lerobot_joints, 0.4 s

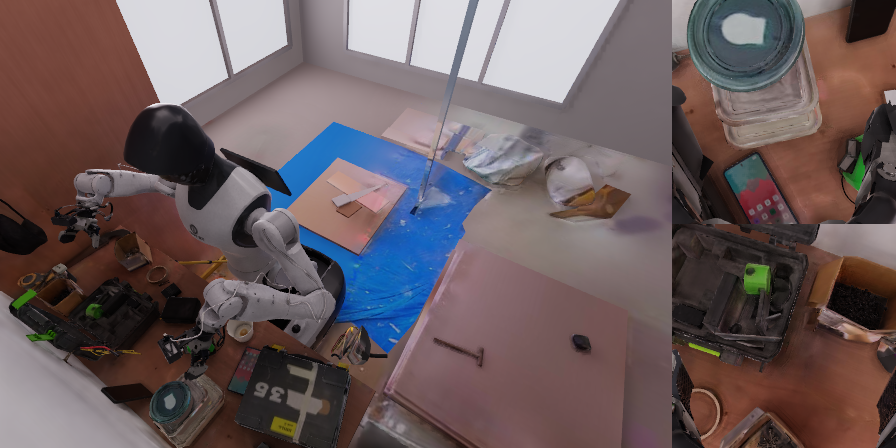R joints -111 -45 149 -122 -10 -28 73, 357 -445 281, 77 31 -57, 39 -92 3, 120. L joints 68 -51 -79 -135 54 23 -81, 440 212 258, 74 -17 -65, -24 -97 -2, 99. Camera 473 769 1278, -55 -34 -76, -53 85 0
{"right_j1.pos": -111.3, "right_j2.pos": -44.7, "right_j3.pos": 149.5, "right_j4.pos": -121.7, "right_j5.pos": -9.6, "right_j6.pos": -27.8, "right_j7.pos": 73.1, "right_grip.pos": 100, "left_j1.pos": 68.4, "left_j2.pos": -51.1, "left_j3.pos": -78.7, "left_j4.pos": -135.3, "left_j5.pos": 54.3, "left_j6.pos": 23.1, "left_j7.pos": -81.5, "left_grip.pos": 82}

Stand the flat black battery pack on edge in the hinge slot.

{"right_j1.pos": -111.3, "right_j2.pos": -44.7, "right_j3.pos": 149.5, "right_j4.pos": -121.7, "right_j5.pos": -9.6, "right_j6.pos": -27.8, "right_j7.pos": 73.1, "right_grip.pos": 100, "left_j1.pos": 62.1, "left_j2.pos": -47.0, "left_j3.pos": -66.8, "left_j4.pos": -136.4, "left_j5.pos": 51.6, "left_j6.pos": 22.7, "left_j7.pos": -81.5, "left_grip.pos": 82}
